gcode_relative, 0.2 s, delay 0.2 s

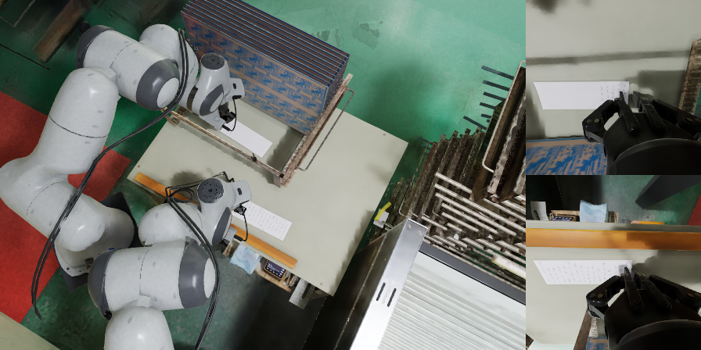R 350 223 17, 12 8 -99, -56 83 0, 8. L 463 532 17, -7 -2 -100, -45 89 1, 27. Camera 296 -133 1354, 14 28 -95, 88 -48 -1

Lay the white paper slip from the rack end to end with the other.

T1 G91 G1 X0.4 Y-0.1 Z-0.1 A0.0 B0.0 C0.0 S0.0
T2 G91 G1 X-0.3 Y0.3 Z0.1 A-0.1 B0.2 C0.1 S0.2
